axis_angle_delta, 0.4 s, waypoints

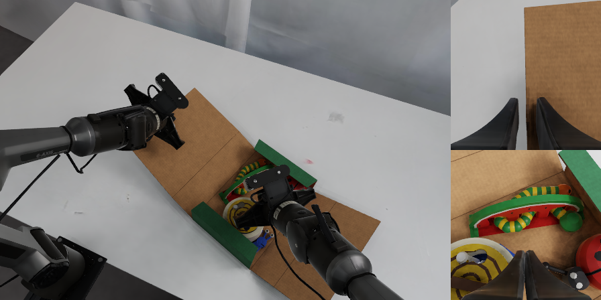R 288 -19 85, 43 44 -79, 72 -70 0, 0. L 376 260 120, 66 20 -73, -28 -83 -48, 14. Camera 26 -50 732, 45 20 -87, 41 -91 0

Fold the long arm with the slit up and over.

right position: 0.0 0.0 -0.1; rotation: -0.39 -0.33 0.86 0.1
left position: 0.1 0.0 0.1; rotation: -0.37 -0.70 0.61 0.2; gripper: 0.7
